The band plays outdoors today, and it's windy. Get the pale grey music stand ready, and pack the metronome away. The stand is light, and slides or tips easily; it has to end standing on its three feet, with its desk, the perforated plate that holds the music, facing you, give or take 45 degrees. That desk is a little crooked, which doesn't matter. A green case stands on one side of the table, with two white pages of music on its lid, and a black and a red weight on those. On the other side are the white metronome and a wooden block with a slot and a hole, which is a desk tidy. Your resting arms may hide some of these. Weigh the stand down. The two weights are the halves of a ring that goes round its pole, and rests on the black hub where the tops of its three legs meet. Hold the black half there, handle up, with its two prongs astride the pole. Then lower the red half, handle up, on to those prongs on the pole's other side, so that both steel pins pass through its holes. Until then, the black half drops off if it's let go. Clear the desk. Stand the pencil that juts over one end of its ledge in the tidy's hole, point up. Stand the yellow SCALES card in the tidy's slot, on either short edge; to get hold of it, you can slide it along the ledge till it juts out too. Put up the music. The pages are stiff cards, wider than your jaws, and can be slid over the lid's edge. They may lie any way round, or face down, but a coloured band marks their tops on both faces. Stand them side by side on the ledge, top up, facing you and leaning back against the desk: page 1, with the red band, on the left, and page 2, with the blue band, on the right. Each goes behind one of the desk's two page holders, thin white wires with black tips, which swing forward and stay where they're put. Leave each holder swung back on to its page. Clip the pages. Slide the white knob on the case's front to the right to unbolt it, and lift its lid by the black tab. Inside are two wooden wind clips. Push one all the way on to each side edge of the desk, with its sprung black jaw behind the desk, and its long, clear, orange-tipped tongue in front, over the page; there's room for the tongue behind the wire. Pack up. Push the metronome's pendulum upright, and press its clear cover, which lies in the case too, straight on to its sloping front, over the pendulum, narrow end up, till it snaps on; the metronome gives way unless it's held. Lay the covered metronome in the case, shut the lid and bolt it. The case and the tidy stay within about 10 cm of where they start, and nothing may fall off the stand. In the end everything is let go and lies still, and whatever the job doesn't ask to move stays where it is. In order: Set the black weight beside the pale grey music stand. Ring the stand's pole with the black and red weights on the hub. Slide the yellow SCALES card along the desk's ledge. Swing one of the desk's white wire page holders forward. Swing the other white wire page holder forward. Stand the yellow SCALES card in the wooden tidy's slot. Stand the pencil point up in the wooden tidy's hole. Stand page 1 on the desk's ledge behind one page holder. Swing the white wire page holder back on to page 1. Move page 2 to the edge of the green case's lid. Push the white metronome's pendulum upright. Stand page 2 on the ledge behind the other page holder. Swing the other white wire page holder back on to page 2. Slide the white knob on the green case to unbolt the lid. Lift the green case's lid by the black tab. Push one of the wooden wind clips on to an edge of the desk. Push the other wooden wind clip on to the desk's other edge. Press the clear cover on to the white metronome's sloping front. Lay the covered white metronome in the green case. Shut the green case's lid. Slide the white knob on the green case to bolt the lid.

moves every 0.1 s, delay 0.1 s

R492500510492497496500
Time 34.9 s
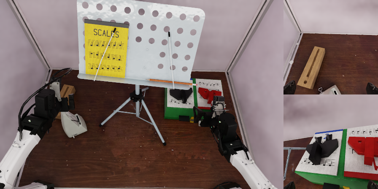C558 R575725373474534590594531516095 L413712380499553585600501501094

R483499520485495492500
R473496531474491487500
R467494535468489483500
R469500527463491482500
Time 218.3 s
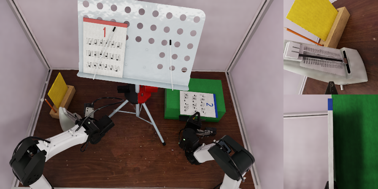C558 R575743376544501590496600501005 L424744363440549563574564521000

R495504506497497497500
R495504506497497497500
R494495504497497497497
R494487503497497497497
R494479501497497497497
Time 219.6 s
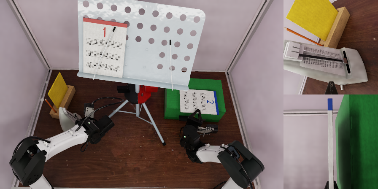C558 R575737376543503590498600498005 L424744363440549563574564521000

R496494501
R496494501
R496494501
R496494501
R499478500500496496497
R503462499499493492497
R510439495498488484497
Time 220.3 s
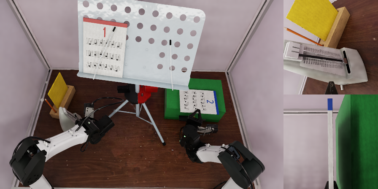C558 R574735376542503591499600497005 L424744363440549563574564521000

R516426491496484478497
R519426487493481469497
R515432484490477463497
R506438482487472458497
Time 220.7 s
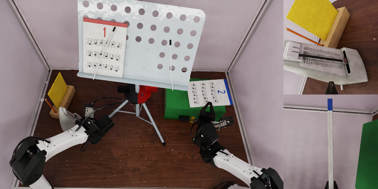C558 R582709372533494594512599502005 L424744363440549563574564521000

R498442481485467455497
R487446478483463456497
R478450476482460458497
R468457472482461463497
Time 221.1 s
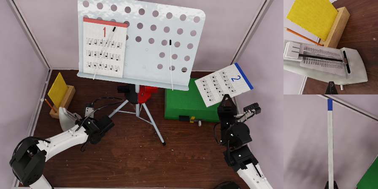C558 R589680364509490599544590505005 L424744363440549563574564521000

R465462467485463468497
R464465460490468472497
R468466458495473475497
R473464455501478477497
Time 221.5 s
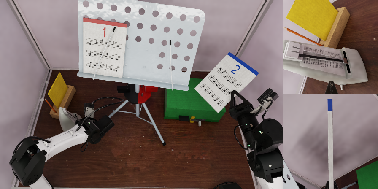C558 R583658352478497598564575517005 L424744363440549563574564521000

R478459452507482479497
R479453453514483480497
R478448456519482481497
R469449479522476481497
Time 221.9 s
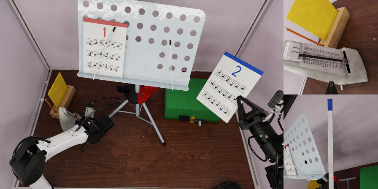C558 R577639333460490591573557538005 L424744363440549563574564521000

R461452501523472480497
R459470530518471482497
R458484546514471484497
R465497543510478489497
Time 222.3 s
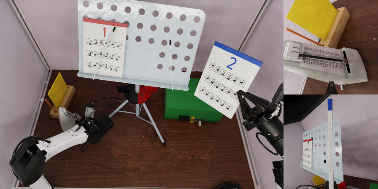C558 R570628335441484579570539560005 L424744363440549563574564521000

R472498530510485494497
R480493513510491497497
R484491504511495499497
R489491502509496499497
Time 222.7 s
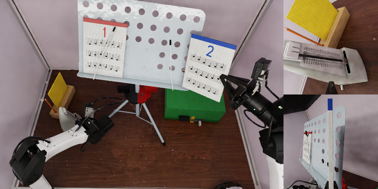C558 R563631349430488571564535569005 L424744363440549563574564521000

R492496504506498499497
R496498506504499499497
R496499506
R497500506
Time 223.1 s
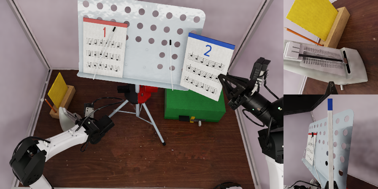C558 R561629348428485568562531572005 L424744363440549563574564521000

R497500506
R497500505
R497500505
R497500505
R497500505
R497500505
R497500505
R497500505
R497501505
R497502504
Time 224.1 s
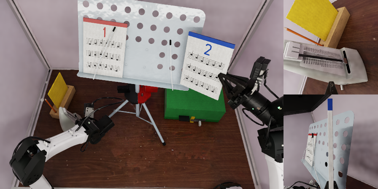C558 R561629349428484568562530572005 L424744363440549563574564521000

R497502502
R498501500
hold
hold
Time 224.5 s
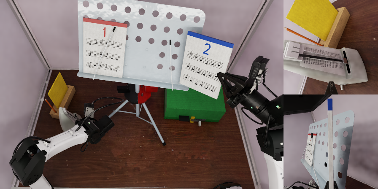C558 R560629349428484568562529573005 L424744363440549563574564521000

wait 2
R496503504500497502497
R492504507500494504497
R487505511500489506497
R484504512501485509497
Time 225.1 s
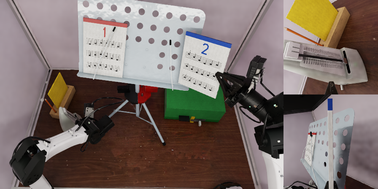C558 R559631351427483566560529574005 L424744363440549563574564521000

R482502513502482510497
R481502513502481511497
R481498511503480511497
R482497510504481511497
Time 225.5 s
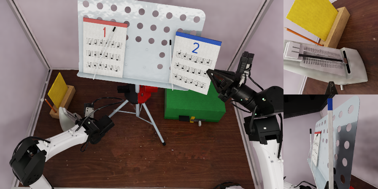C558 R554635357419477554546534582005 L424744363440549563574564521000

R482498510504482511497
R481498509504483510497
R480498509503485509497
R480498508503487508497
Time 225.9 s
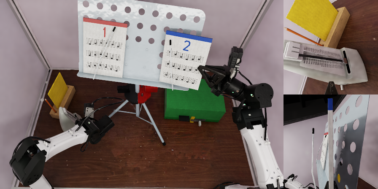C558 R548637362413468538528533590005 L424744363440549563574564521000

R479499507502489507497
R479498506502490506497
R481498504502493505497
R484498503501495505497
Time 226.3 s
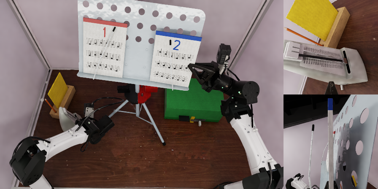C558 R540639366411462526514531594005 L424744363440549563574564521000

R489498500500497503497
R493500499499498502497
R497500501497499502497
R499501502496500501497
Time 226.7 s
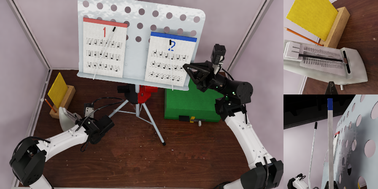C558 R537638365411460522511527596005 L424744363440549563574564521000

R500502504496500501514
R500502504495500501511
R500502504495500501509
R500503505495500501500
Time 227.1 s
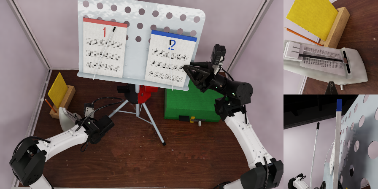C558 R537638364411459521511526596015 L424744363440549563574564521000

R500503505495500501500
R500503505495500501500
R506503505494500501500
R512503504494500501500
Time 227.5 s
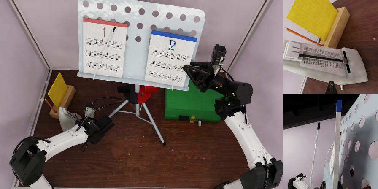C558 R537638364411459521511526596015 L424744363440549563574564521000

R522503503494500500500
R530502501495500500500
R537499498496500500500
R537496493496500501500
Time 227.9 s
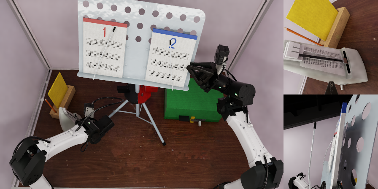C558 R542640366411459522511528595015 L424744363440549563574564521000

R529491486496501501485
R520488481496503501485
R502483476493509501494
R489481475490514501500
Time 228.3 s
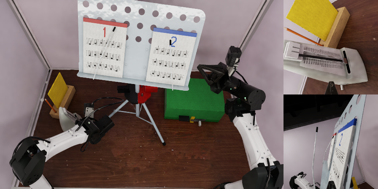C558 R550639363412459524513528595000 L424744363440549563574564521000

R480481479486521501500
R473485484484525501500
R475489495482530500500
R477493502481534499500
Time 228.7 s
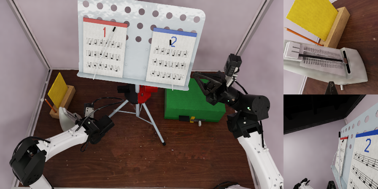C558 R541630349415458533520532593000 L424744363440549563574564521000

R479496505480536498500
R482497504481537497500
R486497513484533496500
R488500524486530495500
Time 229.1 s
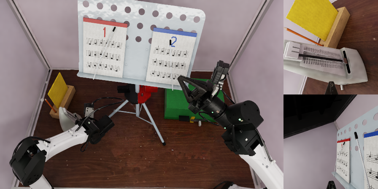C558 R528623341424462553536544582000 L424744363440549563574564521000

R488503539489524494500
R486503543492518495500
R487500536495511496500
R490496528497507497500
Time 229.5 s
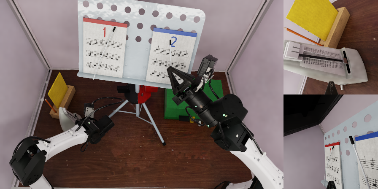C558 R521622350435469569552549570000 L424744363440549563574564521000

R498495516498505498500
R505494508499504499500
R510497504499503500500
R511497503499503500500
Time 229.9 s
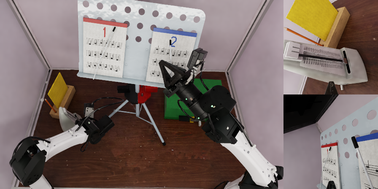C558 R516622354436472571554549569000 L424744363440549563574564521000

R511496503499503500500
R510496503499503500500
R510496503499503500500
R511496503499503500500
R511496503499503500500
R511496503499503500500
R511495503500503501500
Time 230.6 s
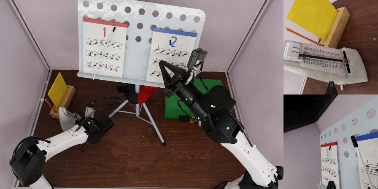C558 R516622354435472571554549568000 L424744363440549563574564521000

R511495502500503501500
R511495502500503501500
R511495502500503501500
R511495503500503501500
R510495502500503501500
R510495502
R509495501
R509495501
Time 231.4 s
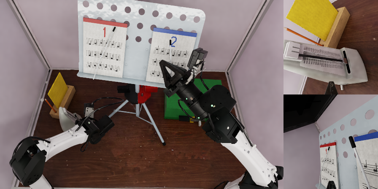C558 R517622355436472572555549568000 L424744363440549563574564521000

R509495501
R509495501
R509495501
R508495500
R507495499
R505495497
R504496498
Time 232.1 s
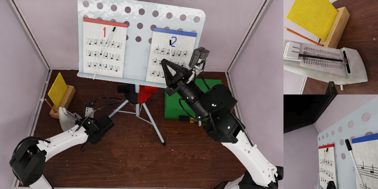C558 R518622356437472573556549567000 L424744363440549563574564521000

R504497497
R503496497
R503497498
R503497498
R504498502
R505498507
R506499515500499500500
R504499519501498499500
R500502522500496499500
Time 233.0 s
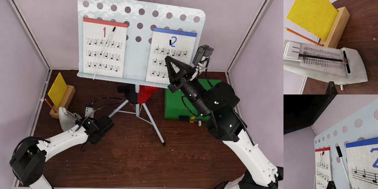C558 R522621359440471575558549565000 L424744363440549563574564521000

R494508524499495498500
R491512523498494498500
R491512521498494498500
R491510516499494499500
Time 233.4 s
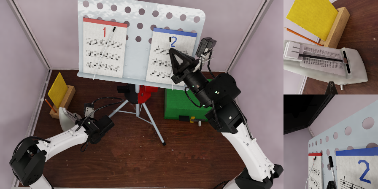C558 R524622367441472575560547565000 L424744363440549563574564521000

R492508513500494500500
R493507512500495501500
R493508513500495502500
R492511515499496501500
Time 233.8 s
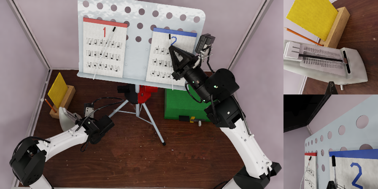C558 R525623371439472574559547566000 L424744363440549563574564521000

R490514515498495501500
R488514513498496500500
R488513509498496500500
R488511506498496500500
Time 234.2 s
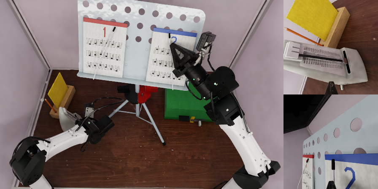C558 R526623374440471574559547566000 L424744363440549563574564521000

R489511505498496500500
R491510500498496500500
R493510494498496500500
R496508485498496500500
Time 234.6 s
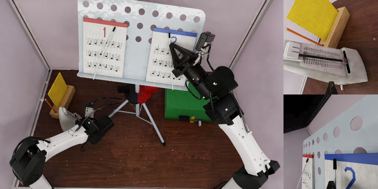C558 R525624374439471574559547566000 L424744363440549563574564521000

R501502475498496501500
R503499472499497501500
R503498472499497501500
R500501481
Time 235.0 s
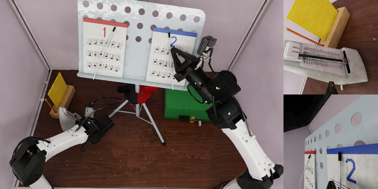C558 R527624369438471573558547567000 L424744363440549563574564521000

R497505491497498500500
R494509498497498499500
R492512500496498499500
R492511500496498499500
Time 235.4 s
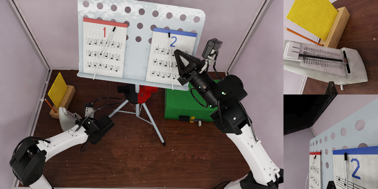C558 R528622366438469572557547568000 L424744363440549563574564521000

R492511500497498499500
R492510499497498499500
R492510500497498499500
R493508499497498499500
